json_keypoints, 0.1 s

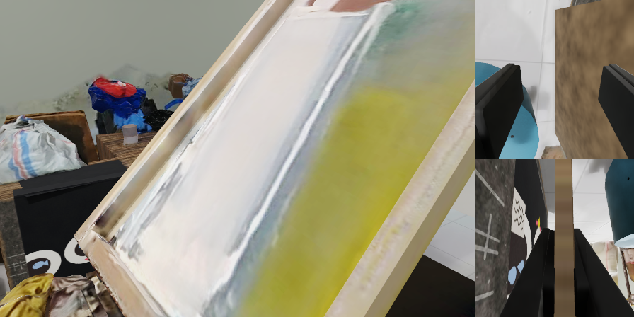R -93 -524 343, 73 32 -61, -35 93 7, 6. L 456 -82 622, 12 -29 -95, 34 -89 31, 46. Camera 940 1679 1394, -32 -88 -34, -94 34 0
{"right": {"points": [-180.1, -563.0, 416.0, -88.2, -536.3, 342.5, -97.3, -512.4, 344.3]}, "left": {"points": [442.0, -48.0, 735.7, 467.1, -111.7, 631.8, 444.7, -53.2, 611.4]}}

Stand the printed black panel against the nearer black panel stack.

{"right": {"points": [-176.6, -572.3, 414.6, -86.4, -541.6, 341.0, -93.6, -523.0, 342.7]}, "left": {"points": [441.9, -48.2, 735.7, 467.1, -112.2, 631.9, 444.4, -53.0, 611.3]}}
